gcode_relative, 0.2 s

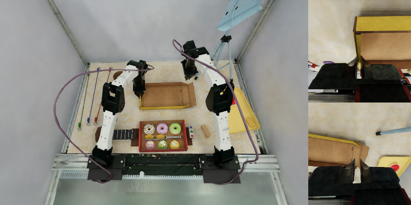R 486 -166 136, 34 5 -94, 17 -99 1, 14. L 409 138 34, -4 -1 -100, 2 -100 1, 9. Camera -162 0 960, 50 4 -87, 1 -100 -4

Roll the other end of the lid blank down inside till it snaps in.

T1 G91 G1 X-0.3 Y0.1 Z-0.2 A0.0 B0.0 C0.0 S13.3
T2 G91 G1 X-0.5 Y0.1 Z0.0 A0.3 B0.0 C0.0 S0.0
